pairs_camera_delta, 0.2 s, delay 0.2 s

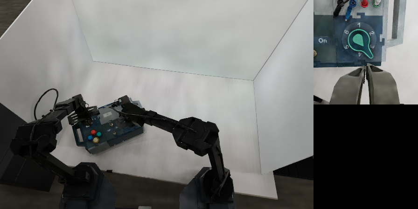R -117 101 928, -2 36 93, 90 -40 17, 0. L -361 103 965, 0 52 86, -90 37 -22, 0. Camera 995, 1 -51 -86

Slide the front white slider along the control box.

R: position x=-4 y=-9 z=-7 rotation rx=+1.1 ry=-1.0 rz=+0.6 | L: position x=-19 y=+4 z=-7 rotation rx=+0.5 ry=-0.1 rz=-0.1
